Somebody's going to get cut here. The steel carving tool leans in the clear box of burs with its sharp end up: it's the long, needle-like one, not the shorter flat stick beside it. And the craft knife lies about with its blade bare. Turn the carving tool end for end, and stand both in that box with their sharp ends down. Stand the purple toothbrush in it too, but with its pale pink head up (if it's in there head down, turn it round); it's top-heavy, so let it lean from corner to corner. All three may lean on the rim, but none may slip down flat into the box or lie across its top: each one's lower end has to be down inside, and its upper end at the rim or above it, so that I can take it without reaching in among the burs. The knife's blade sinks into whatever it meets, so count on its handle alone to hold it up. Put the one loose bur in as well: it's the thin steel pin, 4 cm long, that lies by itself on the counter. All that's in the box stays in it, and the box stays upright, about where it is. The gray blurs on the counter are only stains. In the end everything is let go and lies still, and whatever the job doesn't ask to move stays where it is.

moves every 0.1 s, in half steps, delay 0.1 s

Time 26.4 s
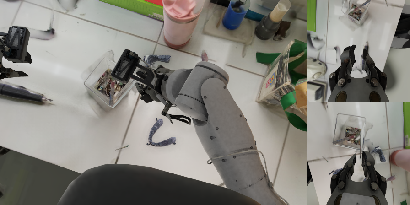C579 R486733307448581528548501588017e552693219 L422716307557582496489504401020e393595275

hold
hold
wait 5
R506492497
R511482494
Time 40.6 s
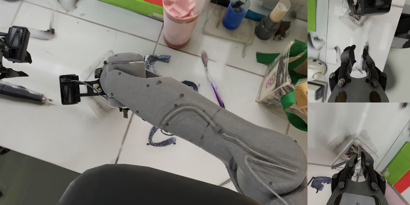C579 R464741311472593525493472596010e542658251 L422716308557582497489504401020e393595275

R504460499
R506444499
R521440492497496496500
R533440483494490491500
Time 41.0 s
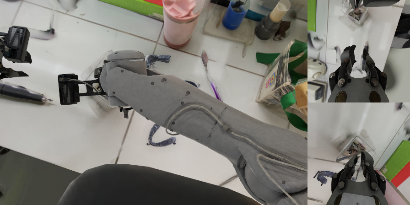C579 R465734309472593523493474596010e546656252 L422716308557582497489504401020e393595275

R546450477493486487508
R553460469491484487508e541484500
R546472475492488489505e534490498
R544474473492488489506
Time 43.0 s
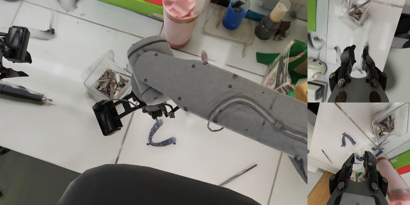C579 R492717290493600497461500592028e561635253 L422716308557582497489504401020e393595275

hold
R502500500e502496500
R509510496504500497500e504490499
R517524491505498495500e504480499
R530536486507496493500e506470499
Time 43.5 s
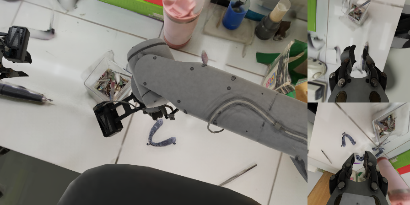C579 R492719290494600498461499592028e562634253 L422716308557582497489504401020e393595275

R546544483508496490500e508462498
R563550478508496488500e507454497
R581554476508494488500e509448494
R597556473508494490500e511444492
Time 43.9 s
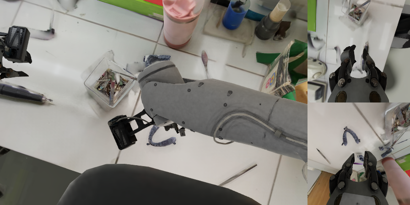C579 R501728286499600503458497591028e563626253 L422716308557582497489504401020e393595275

R614552466506494491500e510440488
R627544459502492491500e510438486
R634534454501492494500e509438482
R634522446497496496500e508438480
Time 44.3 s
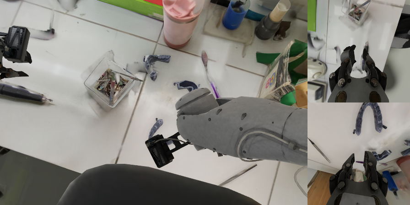C579 R523739278503600507453495588028e564615251 L422716308557582497489504401020e393595275

R631508438496498499500e508440478
R620498436494498501500e508444476
R607490433492500502500e506450477
R588484436493502503500e504456479
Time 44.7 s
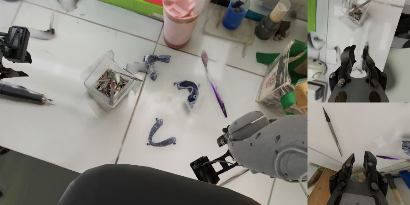C579 R547741266501600504451497587028e566604247 L422716308557582497489504401020e393595275

R569480444493502503500e504464481
R549482458494502503500e503474485
R526488477e502484489
R510496490e501494496
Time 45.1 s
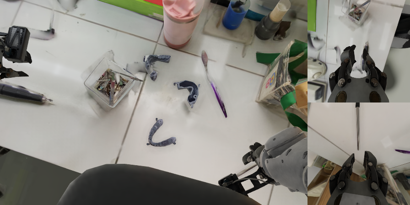C579 R559738256499600499452500588028e566597243 L422716308557582497489504401020e393595275

hold
hold
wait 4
R500510500
R500520500498500502500
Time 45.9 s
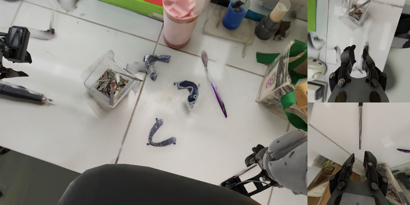C579 R559738255498600499452500588028e566597243 L422716308557582497489504401020e393595275

R500530500499500504494
R498534500499500504494
R499530496
R500524498
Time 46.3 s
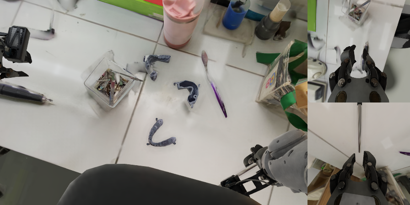C579 R559743255496600499452499588023e568602245 L422716308557582497489504401020e393595275

R500520498
R500518500498500500500
R500518500
R500516500
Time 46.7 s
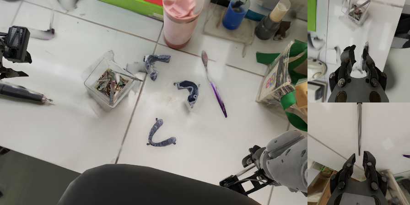C579 R559747255495600498452500588023e568605246 L422716308557582497489504401020e393595275

R500514498
R500512498
R500508500500500500478
R500504500500500500478
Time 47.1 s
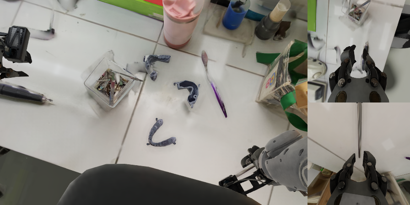C579 R559749255495600498452500588017e568608247 L422716308557582497489504401020e393595275

R500502500500500500490
R500502500500500500495
R500502500500500500495
R500502500500500500495
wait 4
R498492500
R496482499
R487460505
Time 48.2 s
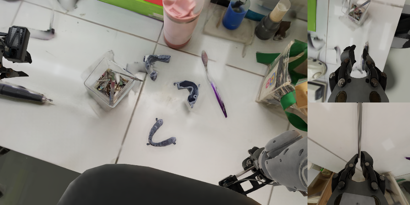C579 R559748255495600498452500588007e568607247 L422716308557582497489504401020e393595275

R480446510502498502495
R459440530506494501495
R443442542508494500495
R438454549508492500495
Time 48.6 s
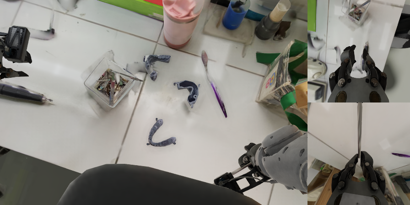C579 R553738258494600499451498587007e565599244 L422716308557582497489504401020e393595275

R444466545508490500495
R444472545508490500495
R463480531506494501495
R463480531506494501495
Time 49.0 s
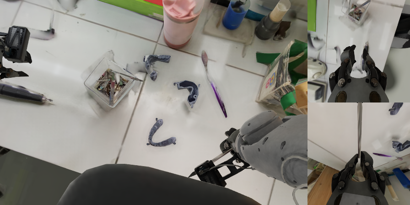C579 R542732266493600504446493584007e560594244 L422716308557582497489504401020e393595275

R455476539506494499495
R442472548508492500495
R459480532508494500495
R461482532506494499495
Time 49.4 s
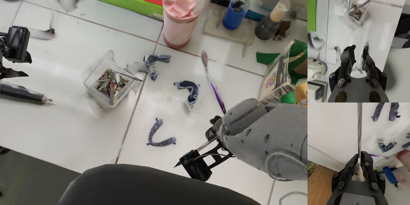C579 R533728274492599508443489582007e555592244 L422716308557582497489504401020e393595275

R452478538506494501495
R442474548509492502495
R463482531506494499495
R462486534508494498495
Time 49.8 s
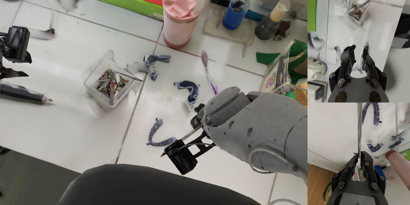C579 R524724281491599512440485579007e551592244 L422716308557582497489504401020e393595275

R453486542508492500495e495510507
R442484548509490502495e498516511
R459492530505494503495
R462496534506494501495
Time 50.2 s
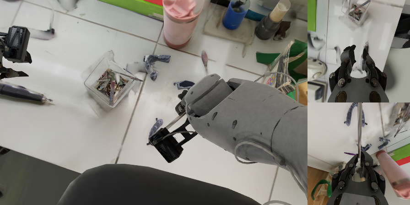C579 R515721289490598517436481574007e549593245 L422716308557582497489504401020e393595275

R453498544508492500495
R445496551511490502495e491528516
R461498532506492501495e507526513
R459498532504494501495
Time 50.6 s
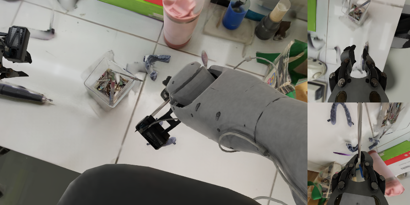C579 R507720297489597522432476569007e546597247 L422716308557582497489504401020e393595275

R453498544508492500495
R443496552511490502495
R459500530507492503495e503532514
R461500532506492501495e509536515
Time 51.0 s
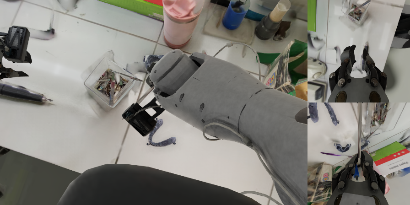C579 R498719306487595527428472564007e543602250 L422716308557582497489504401020e393595275

R453500542507494503495
R443496552509492502495
R457498531504492501495
R459500532508492500495e494538511
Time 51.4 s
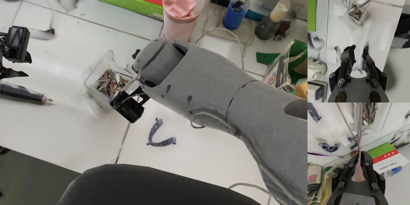C579 R490719315484594531426468558007e542608252 L422716308557582497489504401020e393595275

R457500539510492498495e494546513
R454502537509494502495
R466500527506496501495
R473502519509496496495
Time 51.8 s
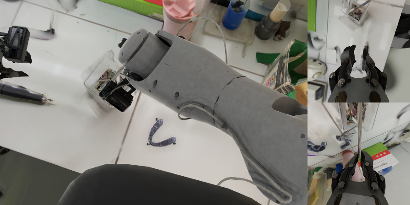C579 R482718322483591537423464552007e539615254 L422716308557582497489504401020e393595275

R477504521513496493495e493532505
R479506516511496494495e499536506
R480506510506500497495
R487502509506500497495
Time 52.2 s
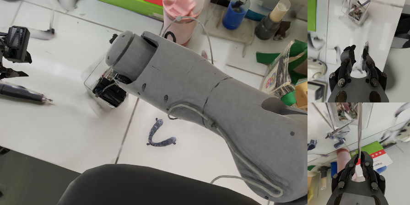C579 R479719327486589544420464548007e537620255 L422716308557582497489504401020e393595275

R487502509511498492495
R490504510514498489495e494528503
R487508509516498487495e496536503
R490508500507502497495
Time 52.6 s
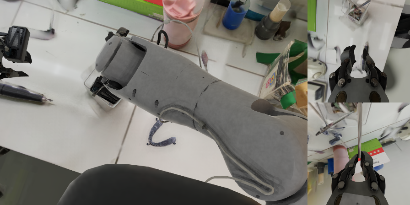C579 R477719330492585552417466544007e535623255 L422716308557582497489504401020e393595275

R492506500504500497495
R494502503507500495495
R494502501505500495495e500516500
R495504495e504514501
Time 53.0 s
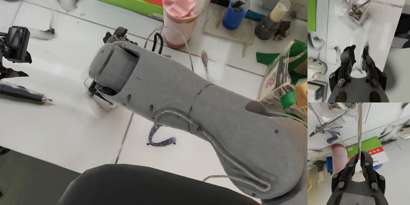C579 R476719331495583556416466542007e534626255 L422716308557582497489504401020e393595275

R497502496
hold
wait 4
R497510496
R495520495
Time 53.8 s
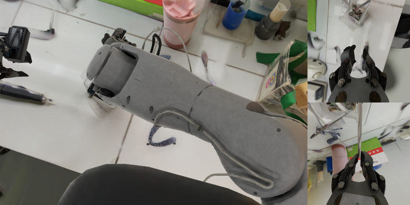C579 R476720330495583556416467542007e534628256 L422716308557582497489504401020e393595275

R490532488
R487534486
R487532486e504538499
R493520493e510532500
